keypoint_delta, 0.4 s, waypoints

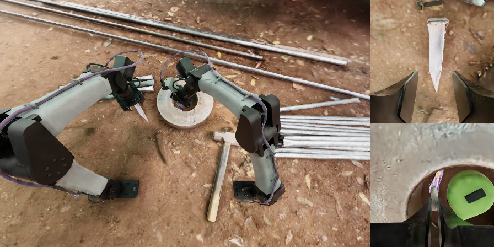R -23 574 295, -52 86 -2, 27 19 95, 8. L -249 543 288, -22 94 28, 81 1 59, 51. Camera 612, 0 94 33, 100 0 0

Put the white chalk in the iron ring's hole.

R500507501497498506493496490 L499506500502503499495500493
